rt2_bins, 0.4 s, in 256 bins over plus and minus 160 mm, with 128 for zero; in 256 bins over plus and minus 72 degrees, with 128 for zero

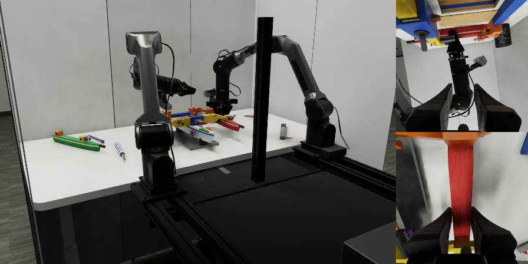R 386 -158 71, -3 2 -100, 0 -100 -2, 26. L 388 -6 209, 11 -95 -28, 99 7 15, 31. Camera -816 626 453, 84 -46 -29, -49 -87 -1

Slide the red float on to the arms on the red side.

0 126 129 130 128 128 128 134 141 142 120 140 116 120 112
